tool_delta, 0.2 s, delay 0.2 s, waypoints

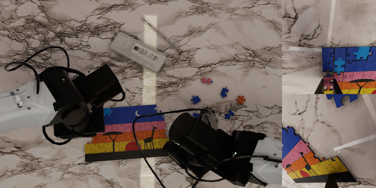R 81 843 155, -44 87 21, 69 47 -55, 0. L -108 837 199, 6 100 0, 99 -6 10, 13. Camera 859, 2 95 32, 100 -2 0

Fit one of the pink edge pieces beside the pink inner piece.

R508509502496503501500 L499498506500500501498
